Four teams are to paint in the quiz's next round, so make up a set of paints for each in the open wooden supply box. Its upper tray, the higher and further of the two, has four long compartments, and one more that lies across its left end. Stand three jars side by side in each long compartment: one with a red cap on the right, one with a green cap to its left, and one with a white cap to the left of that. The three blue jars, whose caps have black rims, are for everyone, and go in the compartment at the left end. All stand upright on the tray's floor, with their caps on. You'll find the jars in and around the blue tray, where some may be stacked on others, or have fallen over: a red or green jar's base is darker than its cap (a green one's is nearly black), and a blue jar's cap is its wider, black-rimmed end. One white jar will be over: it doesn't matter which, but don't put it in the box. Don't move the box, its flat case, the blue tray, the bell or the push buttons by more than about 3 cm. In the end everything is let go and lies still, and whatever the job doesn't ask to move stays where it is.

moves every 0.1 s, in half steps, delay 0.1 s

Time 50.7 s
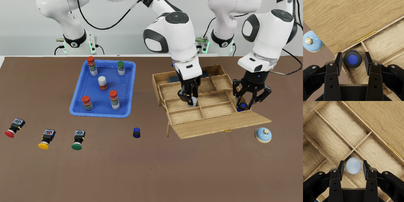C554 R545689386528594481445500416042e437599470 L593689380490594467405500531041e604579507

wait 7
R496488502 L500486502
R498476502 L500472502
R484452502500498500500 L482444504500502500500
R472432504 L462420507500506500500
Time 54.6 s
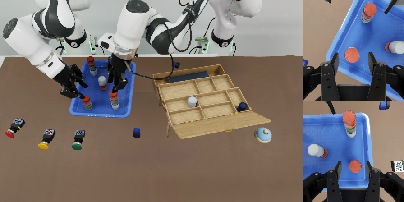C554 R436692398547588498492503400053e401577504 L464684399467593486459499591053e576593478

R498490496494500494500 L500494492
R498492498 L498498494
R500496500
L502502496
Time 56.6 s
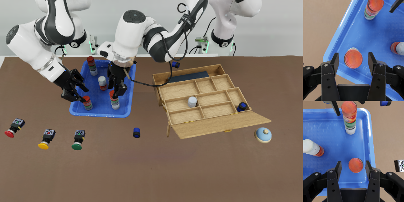C554 R435700398550586495491499400053e401578501 L464693398470594487458499591053e574597474

R506514490 L506506498
R508510490 L506504498
R508510490 L506504500
R506510490 L506502502
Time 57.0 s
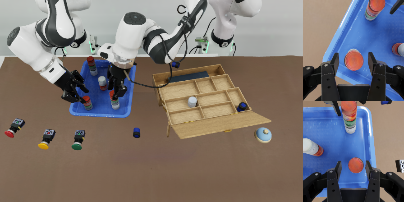C554 R435701398550587495491499400053e401578500 L463694398469594486458499591053e574597474

R504508490 L506498504
R502504490 L504496504
R502500492 L504494504
R500498496 L502494504
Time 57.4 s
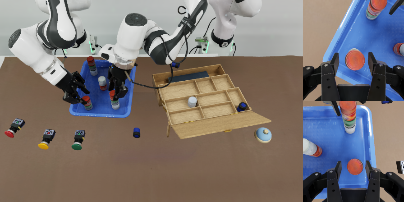C554 R436703397550587496492500400053e402578498 L464695398469594485457500590053e574597474

L502496504
R500496502 L500498502
R500496504
R500498504
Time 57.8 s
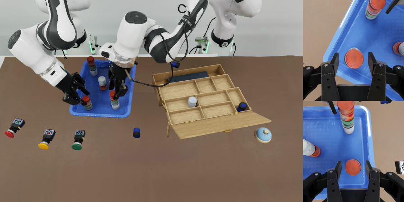C554 R436703397550587496492500400053e402578497 L464694398469594485457501590053e574596475

R500498504
R500498504
R500498504
R500498504
R500498504
R500498504500500500467 L500502500502500500467
R500498504500500500467 L500502500502500500467
R500498504500500500467 L500502500502500500469
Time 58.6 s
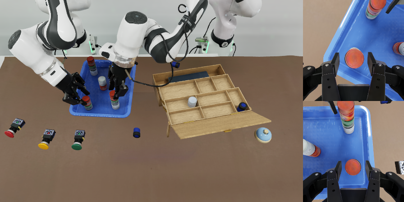C554 R436703396550587496492500400044e402578497 L464694398469594485457501590044e574596475

R500498504500500500484 L500502500502500500484
R500498504500500500487 L500502500502500500487
R500498504500500500487 L500502500502500500487
R500498504500500500487 L498502500502500500488
R500498504
R500498504
R500498504
R500498504
R500482504 L498488500
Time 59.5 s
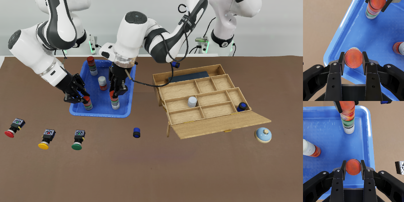C554 R436703397550587496492500400033e402578497 L465694398469594485457501590033e574596475

R500468502 L498472500
R512440498 L512444496
R522416492 L524416490
R558402479502506502490 L568400483
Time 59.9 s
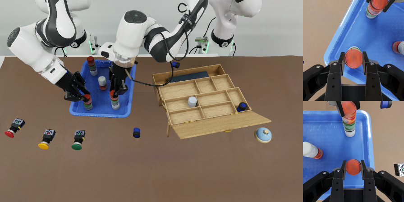C554 R437699397551586496493499400033e401578500 L465692398470594486456499590033e575596476

R595396466502508504490 L610394476
R627410454502508506490 L647410473496506502490
R643428447502508508490 L671430473496508500490
R651450441504508508490 L680454479496508500490
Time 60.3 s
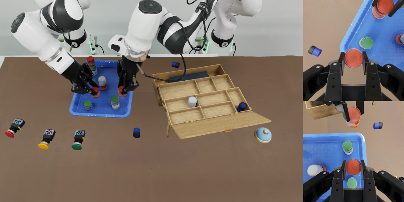C554 R449685395552585494491499400033e402577505 L475680393469594487456498590033e580591479

R651466431502510506490 L678468483494508498490
R653484421502512506490 L676478485494506500490
R658496413504512506490 L676484483494506498490
R662506409504514506490 L676488481494506500490
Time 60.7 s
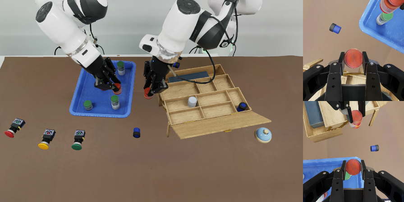C554 R474674390552585493488499401033e406578501 L504674386468594488459498591033e590585488

R668508405504514504490 L676492479494506500490
R670514405502512504490 L674496479494506500490
R674516405502512504490 L672502479494506500490
R666522409500512502490 L660506481494506500490
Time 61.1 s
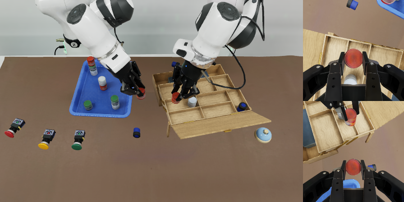C554 R495672384550586492484500401033e412581491 L526674381468594489460498592033e595582493

R658526413500512502490 L648508483494506500490
R635532420500510500490 L622508488496504500490
R615534426500508500490 L600508492496504500490
R585532436500508500490 L568504499494504500490
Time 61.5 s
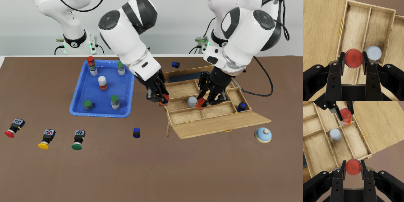C554 R518673376549586490481500402033e421588477 L552677376468594489461498592033e599582494

R561528445500508502490 L544500501494504500490
R539522455498506502490 L524498506494504500490
R525518464498506502490 L512494508494504500490
R517516470498506502490 L508494508
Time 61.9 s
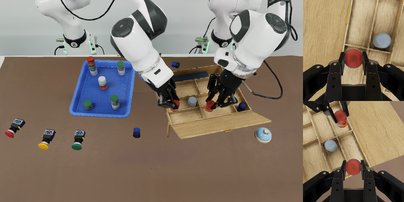C554 R526675372550586490480501402033e425592471 L558678375469594489462498592033e600582494

R512516474500506504490 L508492508
R510518474500506504490 L508492508
R510520474500506504490 L508492508
R512520478 L508492506
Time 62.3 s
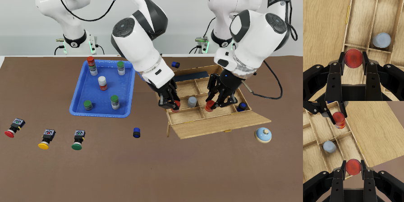C554 R527675371550586490479500402033e425592471 L558678375469594489462498593033e600582494

R510516482 L508494504
R508508488 L506496502
R502500494
R498494500
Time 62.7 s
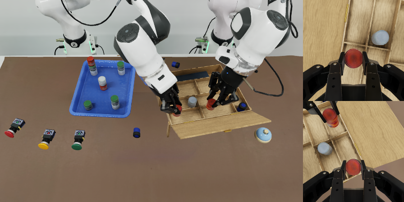C554 R528678368548587489477501403033e427595468 L559677376468594488463500593033e600581496

R496494504 L498502496
R496494504 L496502496
R494496506 L496502496
R494496506 L496502496
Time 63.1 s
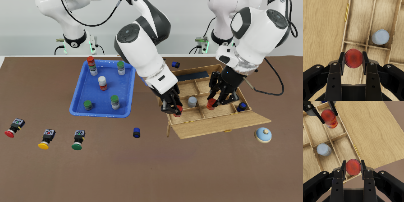C554 R529678368549587489477500403033e428595467 L560677376469594487463501593033e600581497

R494496506 L496502496
R494496506 L496502496
R494498506 L496502496
R494498506 L496502496
R496500506 L496502496
R496502506 L496502496
R496504506 L496502496
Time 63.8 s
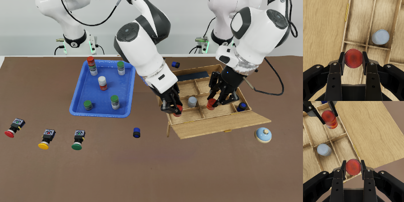C554 R529677368549587489477500403033e427595468 L560677376469594487463501593033e600581497

R496504504 L496502496
R498502502 L496500496
L496500496
L496498496
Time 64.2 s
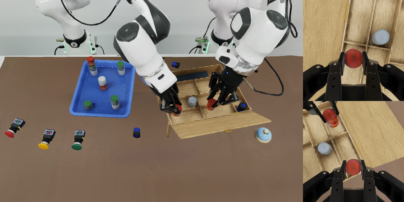C554 R528677369548587489477500403033e427595468 L560678376469594487463500593033e600581496

L498498496
L498498496
hold
hold
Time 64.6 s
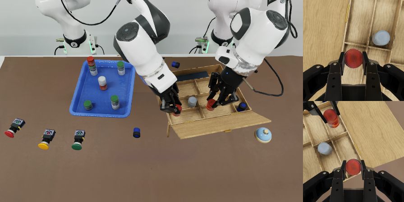C554 R528677368548587489477500403033e427595468 L559678376468594487463501593033e600581496

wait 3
R502520500 L502520502
R502542502 L502540502
R502558502 L502558502
R504570500 L502570502
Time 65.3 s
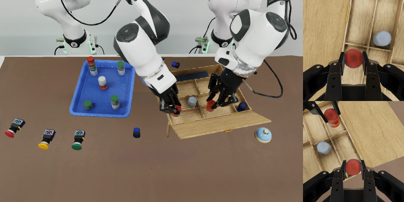C554 R527679369548587488476500403033e427595468 L559680375468594487463500593033e600581495

R508560498 L502562506
R512550494 L504548508
R514532492 L504526510
R514518492500496496490 L504510510
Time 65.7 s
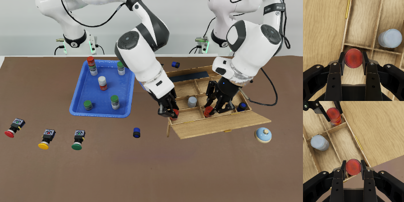C554 R526687370547588488475500403033e428596467 L559688374468594488462499593033e600583491

R514510492498494496490 L504502510
R514508492498494496490 L504500510
R514508494500494496490 L504500510
R512508494500494496490 L504500510
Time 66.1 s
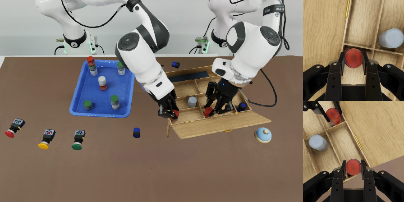C554 R527688369547587488475500403033e428596467 L559689374468594488463499593033e600583490

R512508494500496496490 L504500510
R510506492 L504500512
R508502492 L504498510
R506498492 L504496510
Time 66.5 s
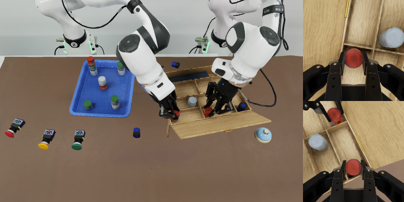C554 R527689370547587488477499403033e428597466 L559689374468594487463500593033e600583490

R504494494 L504496508
R502494496 L502496504
hold
hold
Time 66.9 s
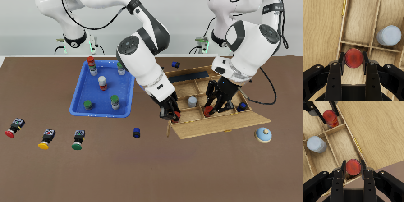C554 R528689368549586488477500403033e429597465 L559689376469594487463500593033e600582492

R500502504
R498502504
R498502504
hold
hold
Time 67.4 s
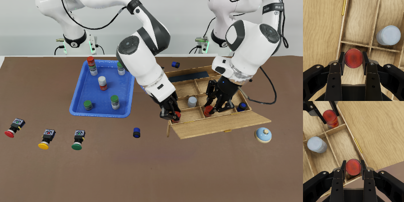C554 R528689368549586488477500403033e429597465 L559689376468594487463501593033e600582492

hold
hold
hold
R498500500500500500514 L500500496502498500514
R498500500500500500508 L500502496502498500509
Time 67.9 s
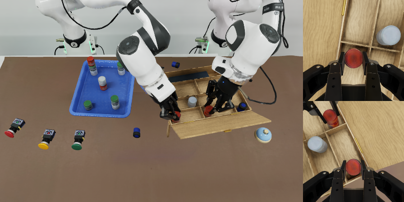C554 R528689369549587489477500403033e429597465 L559689376468594487463501593033e600582492

R498500500500500500508 L500502496502498500509
hold
hold
hold
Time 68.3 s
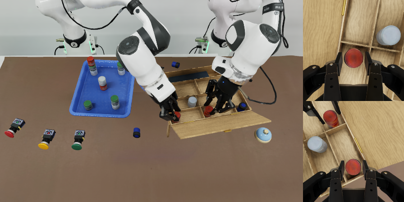C554 R528689369549587489477500403041e429597465 L559689376468594487463501593041e600582492

hold
hold
hold
hold
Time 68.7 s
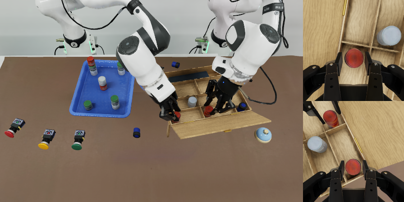C554 R528689369549587489477500403041e429597465 L559689376468594487462500593041e600582492

hold
hold
R500486502 L502484502
R500474502 L502468504
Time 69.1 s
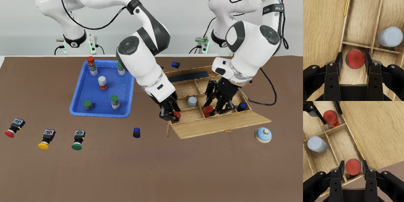C554 R528689369549587489477500403041e428597465 L559689375468594487462500593041e600582491

R488448506 L486442516
R474428510 L471422531
R430428525500502504512 L433422567498500498512
R389436538502504506512 L402430596496500498512
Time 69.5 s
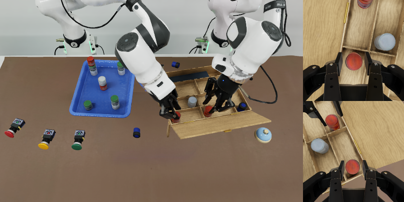C554 R527684368549586489478500403041e427596467 L556683375467594488462498592042e600582493

R357464551502506508512 L378456622496500496510
R337490563502506510500 L372480638496500494500
R331510571502506512500 L375500640496498494500
R331522575502508512500 L382510634494496494500
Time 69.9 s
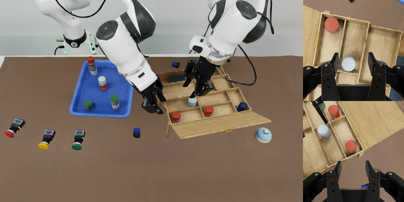C554 R514677370548587489476501403053e421589473 L538676387466594490462496593053e598580501

R333528575502508512500 L386518628492496496500
R337530571500508510500 L388522624492496496500
R339532569500508510500 L388526622490496496500
R341534565500510510500 L388528620490496496500
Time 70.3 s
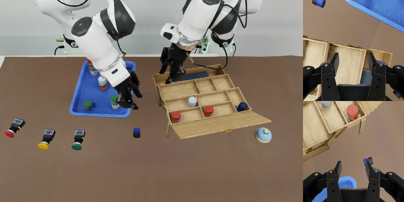C554 R488683379543590490474502403053e413583485 L514678408467594490461495592053e595579509

R341536563498510510500 L390530616490496496500
R345538561498510510500 L390532614490496496500
R347540561498508510500 L388536610492496496500
R349542561498508510500 L382542606492498498500
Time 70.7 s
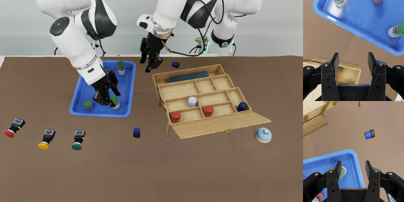C554 R467689386538592491471502404053e408579493 L494681426468594489459497591053e592580511

R359538557496508508500 L384546598494498500500
R369536554496508506500 L384546590
R391530546496506506500 L399540572
R407524540496506504500 L409532558
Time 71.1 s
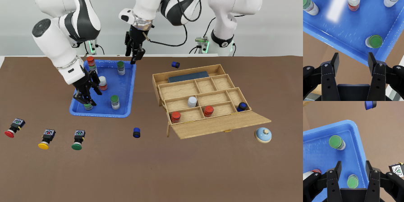C554 R447697392534594491469502405053e405578499 L478687442470594486456500590053e589580508

R433514531496506504500 L431524539
R454506523494504502500 L450518527
R472498517494504502500 L470512515
R482494514494502502500 L482506510
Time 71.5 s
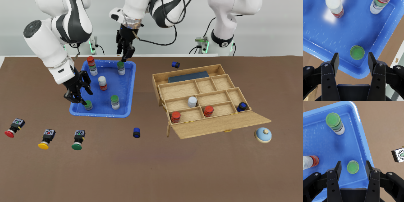C554 R437700395533594491468502405053e403578501 L469690448470594487456499590053e585582501

R486492512494502502500 L490502508
R488490510 L492500508494504502500
R488490510494504500500 L494502508494504500500
R488492510 L494502508494504500500
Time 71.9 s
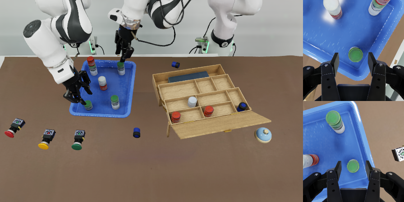C554 R437701395533594491468502405053e403578502 L468691448469594487456498590053e585583500

R490492512 L496502508
R492492510 L498502506
R498494506 L502504500
L504506498
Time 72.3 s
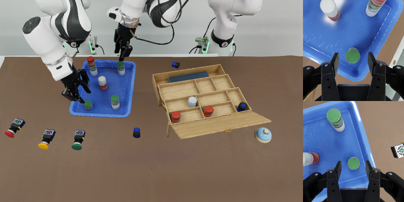C554 R435700397532594488466500406053e402577504 L466690449469594486458500591053e585583500

L506506496
R502504496 L504504498
R502504496 L504502500
R502504496
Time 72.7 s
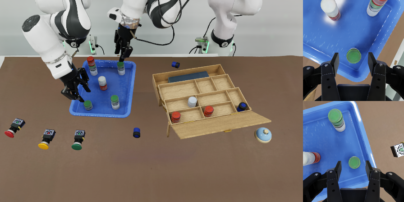C554 R435699397532594488466499406053e402577506 L467691449469594486458500591053e584583500

R502504496
R502504496
R502504496
R502504496
R502526496 L502520500
R504546496 L502540500
R502564496 L502558502
R500574498 L498568504
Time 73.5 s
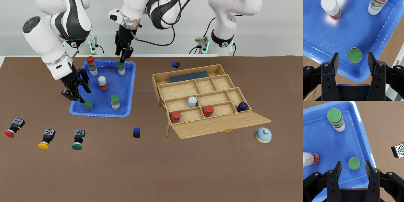C554 R436701397533593487466499406053e402577504 L468693448470594484458502591053e584583499

R500564496 L494558502
R500550496 L492546502
R502528496 L492526500
R502514496 L494512498
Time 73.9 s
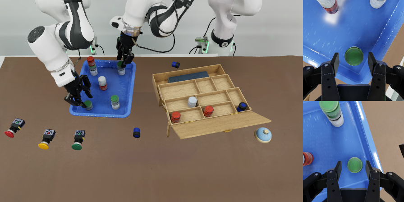C554 R435710397533594488466500406053e404578498 L468702449470594485458501591053e582585494

R502504496 L494502498
R502500494 L494496498
R502500494 L494496498
R504500496 L496496496
R504500496 L496496496
R504500496 L496496496
R502500496 L496496496
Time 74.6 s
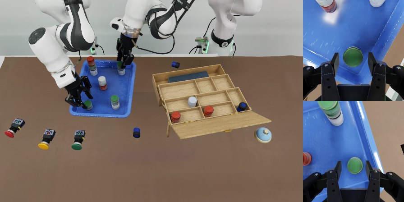C554 R435711397532594488466500406053e404578497 L468703449469594485458500591053e582585493

R500500496 L496498496
R500500496
R500502496
hold
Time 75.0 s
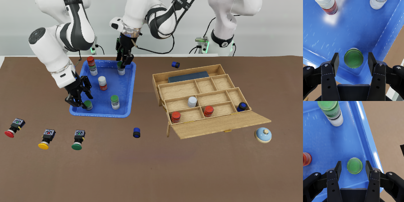C554 R435711397532594488466499406053e404578497 L467702449469594485458500591053e582585493

hold
hold
hold
hold
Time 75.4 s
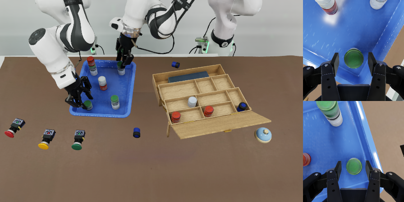C554 R436711397532594488466500406053e404579496 L467703449469594485458500591053e582585493

hold
hold
hold
hold
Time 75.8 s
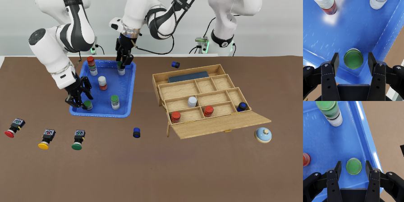C554 R436711397532594488466500406053e404579496 L467703449469594485458500591053e581585492

hold
R500498502500500500467 L502498500500500500467
R500498502500500500467 L502498502500500500467
R500498502500500500467 L502498502500500500469
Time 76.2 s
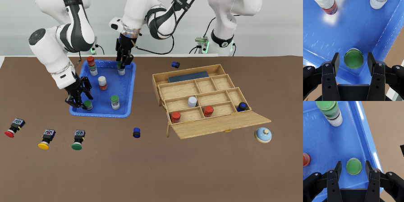C554 R436711397532594488466500406044e404579496 L467703449469594485458500591044e581585492

R500498502500500500484 L502498502500500500484
R500498502500500500487 L502498502500500500488
R500498502502500500487 L502498502500500500488
R500498502502500500487 L502498502500500500488
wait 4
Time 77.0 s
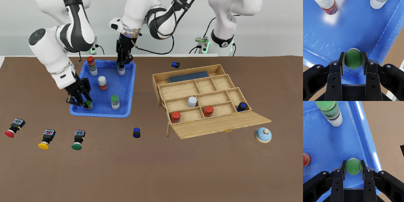C554 R436711397533594488466500406033e404579496 L467703449469594485458500591032e581585492

R498484500 L502484502
R498470500 L502468500
R510442496 L516440490
R520416496500500502490 L534412479498498500490
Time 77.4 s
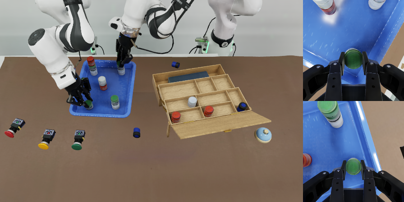C554 R436710396533594489467501406033e404579496 L466702449469594486457499590032e582585494

R556394489 L577400453
R588384484498500502490 L613396434494496500490
R622392478498498502490 L645410421492494498490
R640408474 L668426415490490498490
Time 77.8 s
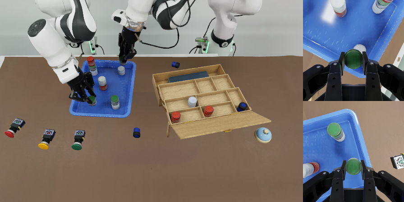C554 R445697393534594490468501405033e404578501 L473689444468594489456496590032e587582504

R649428471498496504490 L678444413492490498490
R651442465 L678454415494490498490
R653458457500496504490 L674466415494490500490
R657468449 L670472417496490500490
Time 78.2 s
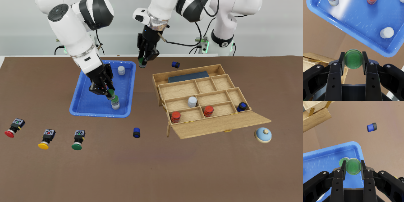C554 R467683390534593489470499404033e407578500 L497679430470594485452499588032e594579518

R661478445504496502490 L667478419496490500490
R665482441 L665482419498490500490
R669488441502496502490 L665486419498490502490
R671490439 L663490421498490502490
